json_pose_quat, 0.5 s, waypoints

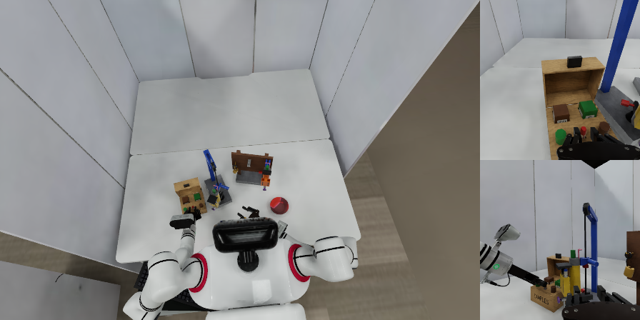R 283 -6 151, 65 76 0, 76 -65 0, 32. L 344 236 81, 83 1 -56, 1 -100 0, 21. Camera -112 20 1326, 49 -3 -87, -10 -100 -2
{"right": {"position": [0.283, -0.006, 0.151], "rotation": [0.298, -0.641, -0.297, -0.642], "gripper": 0.032}, "left": {"position": [0.344, 0.236, 0.081], "rotation": [0.001, -0.884, -0.004, -0.467], "gripper": 0.021}}

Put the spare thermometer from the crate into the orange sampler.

{"right": {"rotation": [0.116, -0.538, -0.460, -0.697], "gripper": 0.031}, "left": {"position": [0.353, 0.235, 0.075], "rotation": [0.000, -0.884, -0.005, -0.467]}}
